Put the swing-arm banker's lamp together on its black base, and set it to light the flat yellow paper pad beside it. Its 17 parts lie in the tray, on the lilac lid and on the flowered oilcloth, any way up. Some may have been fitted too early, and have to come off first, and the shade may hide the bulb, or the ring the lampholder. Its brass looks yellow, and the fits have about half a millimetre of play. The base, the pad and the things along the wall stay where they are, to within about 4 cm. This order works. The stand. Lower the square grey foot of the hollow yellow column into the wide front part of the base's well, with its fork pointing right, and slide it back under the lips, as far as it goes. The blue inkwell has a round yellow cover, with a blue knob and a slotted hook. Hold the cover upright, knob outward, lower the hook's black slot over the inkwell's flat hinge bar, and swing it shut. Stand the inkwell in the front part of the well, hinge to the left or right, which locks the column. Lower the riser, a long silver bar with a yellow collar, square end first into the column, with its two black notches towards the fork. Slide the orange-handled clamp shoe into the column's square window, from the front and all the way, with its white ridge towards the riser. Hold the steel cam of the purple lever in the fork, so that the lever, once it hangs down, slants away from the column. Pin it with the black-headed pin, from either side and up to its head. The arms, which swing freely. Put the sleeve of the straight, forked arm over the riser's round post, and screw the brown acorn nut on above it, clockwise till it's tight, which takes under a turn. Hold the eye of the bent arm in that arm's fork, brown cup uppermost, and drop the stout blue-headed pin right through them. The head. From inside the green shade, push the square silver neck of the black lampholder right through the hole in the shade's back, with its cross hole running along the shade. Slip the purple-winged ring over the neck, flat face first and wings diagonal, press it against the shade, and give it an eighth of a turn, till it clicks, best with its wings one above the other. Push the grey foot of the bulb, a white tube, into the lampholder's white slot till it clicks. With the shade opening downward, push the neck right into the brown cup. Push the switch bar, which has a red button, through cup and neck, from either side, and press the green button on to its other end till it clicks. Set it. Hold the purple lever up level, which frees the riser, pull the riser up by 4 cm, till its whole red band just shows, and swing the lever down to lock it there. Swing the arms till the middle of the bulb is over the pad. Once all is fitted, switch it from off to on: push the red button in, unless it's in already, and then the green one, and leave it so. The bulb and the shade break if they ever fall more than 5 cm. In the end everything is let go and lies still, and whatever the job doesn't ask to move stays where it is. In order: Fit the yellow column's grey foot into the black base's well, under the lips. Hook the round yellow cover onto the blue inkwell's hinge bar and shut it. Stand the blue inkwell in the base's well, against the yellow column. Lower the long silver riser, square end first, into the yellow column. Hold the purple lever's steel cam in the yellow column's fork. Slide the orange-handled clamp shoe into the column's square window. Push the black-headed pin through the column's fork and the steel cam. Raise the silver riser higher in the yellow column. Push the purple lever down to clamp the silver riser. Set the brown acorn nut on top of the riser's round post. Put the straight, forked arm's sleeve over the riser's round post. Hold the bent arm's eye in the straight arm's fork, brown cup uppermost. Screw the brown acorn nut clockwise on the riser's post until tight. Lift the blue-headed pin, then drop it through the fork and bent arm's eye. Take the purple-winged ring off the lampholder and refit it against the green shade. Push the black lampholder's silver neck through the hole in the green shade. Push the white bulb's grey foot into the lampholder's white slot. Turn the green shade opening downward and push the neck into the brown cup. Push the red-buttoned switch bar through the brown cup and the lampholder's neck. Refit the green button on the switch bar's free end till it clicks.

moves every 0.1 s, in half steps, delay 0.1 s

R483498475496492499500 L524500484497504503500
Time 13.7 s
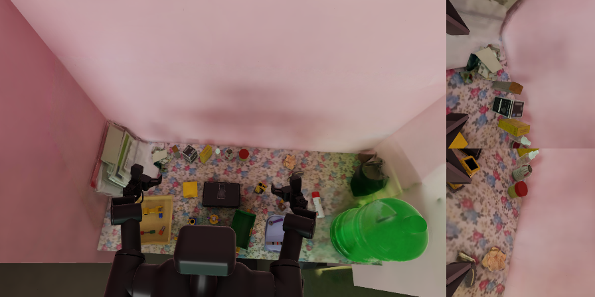C567 R575817345480560578597502523107e557780223 L414813358527557578594501466107e414780232

R465494451492484494500 L547500470494510503500
R457494438490482493500 L562502463492512503500e476492473
R470498456493488496500e545482457 L540502474494508503500e467490482
R472498455493486496500e554478457 L540502472496510504500
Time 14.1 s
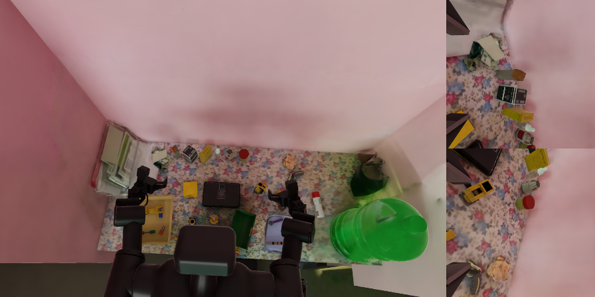C567 R569816337475564573595501531107e560779216 L422813353531560574592501461107e413780229

R465496442490482493500 L548504466493510504500
R452496435489480494500 L561502462493512504500
R467498456493486496500 L541500476494508503500e477492492
R470496456492486494500e531480472 L541502473494508503500e475492494
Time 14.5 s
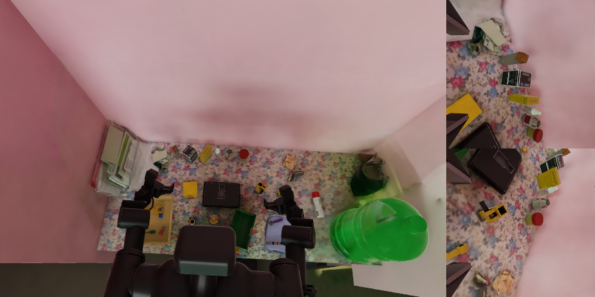C567 R561815326469569565591500542107e568775208 L433813346534564569589501454107e410779226

R465496445490484493500e537476469 L547502467494510506500
R456494436490480493500 L562502460492512503500
R469498455492486497500 L541500473494508503500
R486498480497494500500 L542498474497508503500
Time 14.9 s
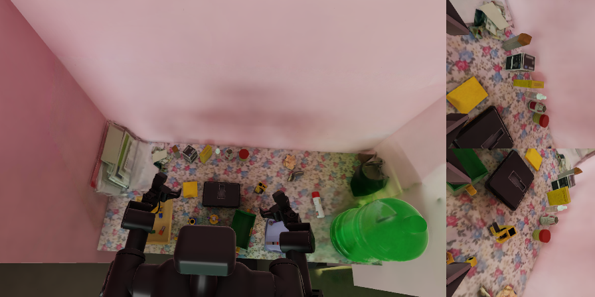C567 R555814316465574557586500552107e573771203 L442813340537567564586501449107e407778226

R497500497 L552502465493510504500
L561502462492512503500e486496506
L540498477496508501500e484496507
L528498483497508503500
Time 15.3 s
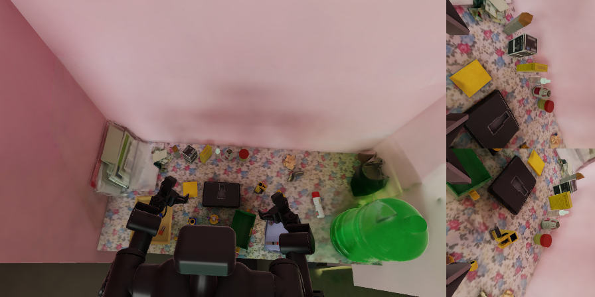C567 R554814315465574557585500552107e574770202 L451814334539571559583501444107e407777226

L530500482497506503500
L531498483497506503500
L525498486499506501500
L520496491
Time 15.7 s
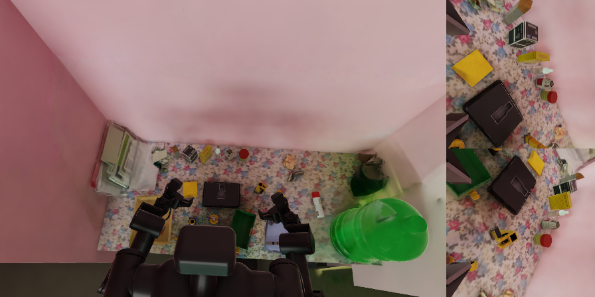C567 R554814315465574557585500552107e574770202 L457814330541573555580500440107e406777227

L513498493499502501500
L513500493
L514498494499504501500
L516498493
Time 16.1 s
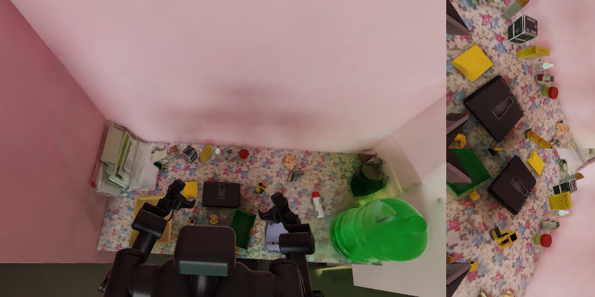C567 R554814315465574557585500552107e574770202 L459814329541574554579500439107e406778227

L511498494
L506498497
hold
hold
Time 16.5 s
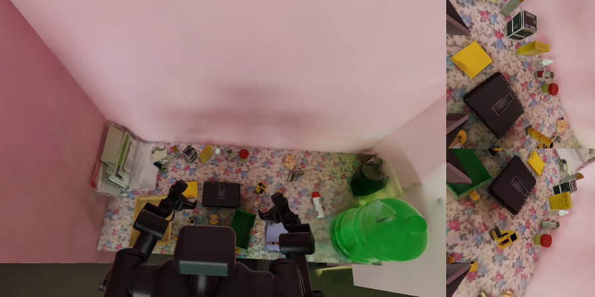C567 R554814315465574557585500552107e574770202 L461814328541574553578501438107e405777228

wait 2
Le473492516
Le448482527
L490498504e436476535
L490498507e436472538
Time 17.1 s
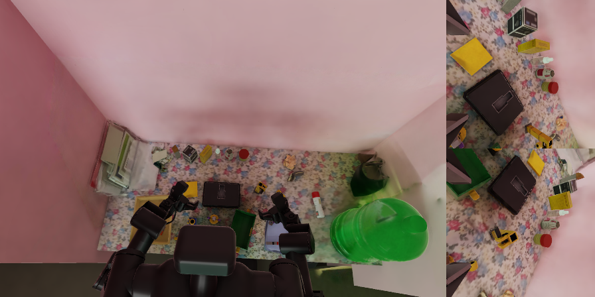C567 R554814315465574557585500552107e574771202 L462814327542574553579499438107e400775230

L490500507e439468538
L492500506e441466540
L493500504e445464541
L493500504e448460541
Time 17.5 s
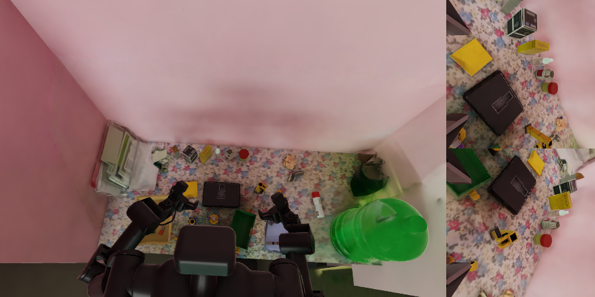C567 R554814315465574557585500552107e574771202 L462814327542574553579500438107e388769237

L493502504e449458543
L493502504e453456544
L493502504e458454545
L494500506e462450547
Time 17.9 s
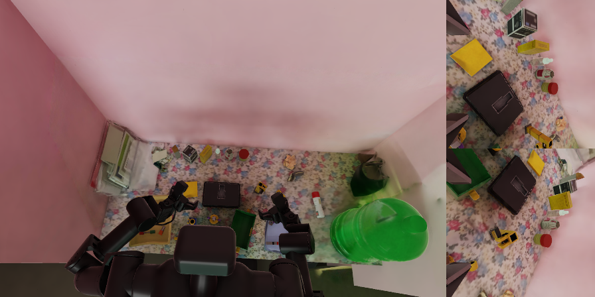C567 R554814315465574557585500552107e574771202 L462814327542574553579500438107e378759246

L494500506e463448548
L493500507e468446550
L492500506e472446548
L493498507e476444550
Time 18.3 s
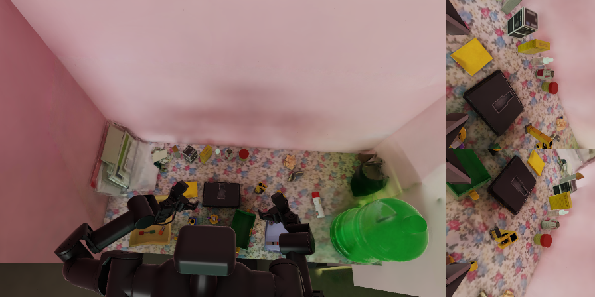C567 R554814315465574557585500552107e574770202 L462814327542574553579499438107e372750255

L493498507e480444551
L493496510e485442552
L493496510e490442552
L493494513e494440554
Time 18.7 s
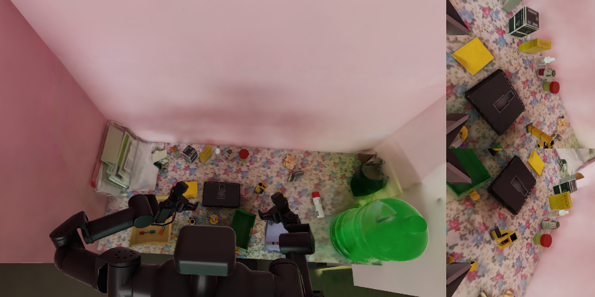C567 R554814315465574557585500552107e574770202 L462815326542574552579499438107e369739265

L493494513e499440552
L492492514e504440552
L493492513e507440552
L497490514e514442554
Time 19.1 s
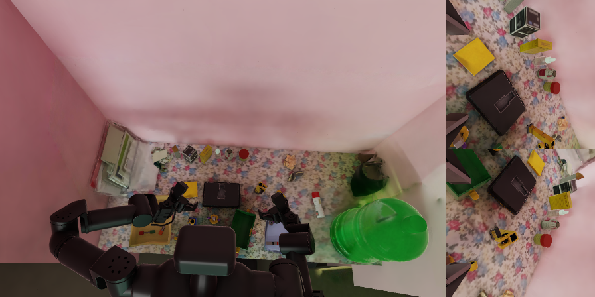C567 R554814315465574557585500552107e574770202 L462815326542574552579499438107e369730273

L497492514e518444552
L496492513
L496494510
L499496507
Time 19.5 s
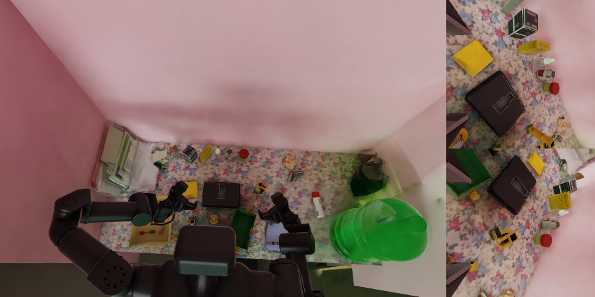C567 R554814315465574557585500552107e574770202 L461814327541574553578501438107e371721281

hold
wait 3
Re530488501
Re555474504
R504500496e568464506
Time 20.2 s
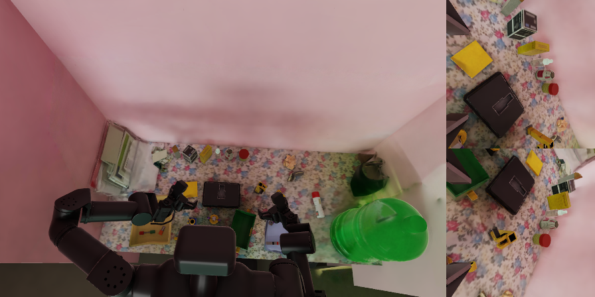C567 R554814316465574558586501552107e578768203 L461814328541574553578501438107e371721281

R504500496e565462508
R504500496e564460510
R504502496e562458514
R504504496e559456517
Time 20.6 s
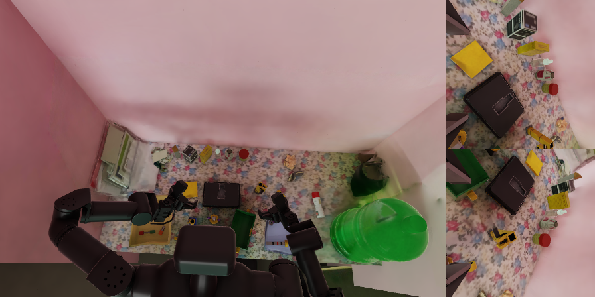C567 R554814316465574558586501551107e590761204 L461814328541574553579501438107e371721281

R501504496e557454520
R501506496e555452524
R501504496e554450525
R503506494e550448527
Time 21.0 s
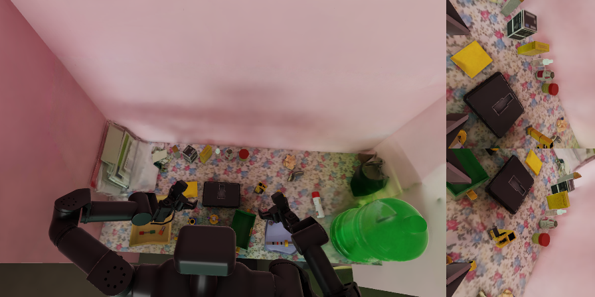C567 R554814316465574558586500551107e602751209 L461814328541574553579501438107e371721281

R501506493e547448530
R501506493e542446534
R501506493e540446537
R500506494e535446538
